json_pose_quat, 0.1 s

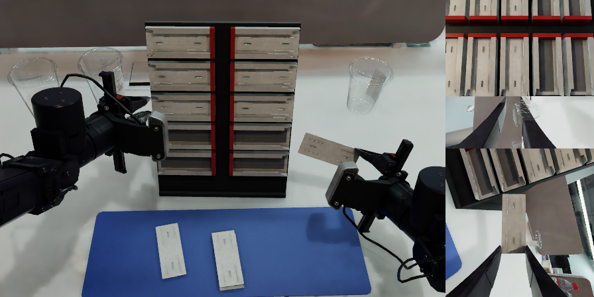R 472 -220 115, 89 35 -27, 38 -29 88, 38. L 542 141 185, 81 -51 -29, -33 1 -94, 25. Camera 8 10 708, 64 0 -77, -1 -100 -1
{"right": {"position": [0.472, -0.220, 0.115], "rotation": [0.227, 0.577, 0.551, 0.559], "gripper": 0.038}, "left": {"position": [0.542, 0.141, 0.185], "rotation": [0.243, -0.446, 0.669, -0.542], "gripper": 0.025}}

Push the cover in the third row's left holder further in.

{"right": {"position": [0.482, -0.219, 0.121], "rotation": [0.235, 0.543, 0.569, 0.571], "gripper": 0.027}, "left": {"position": [0.542, 0.139, 0.183], "rotation": [0.239, -0.446, 0.669, -0.545], "gripper": 0.023}}
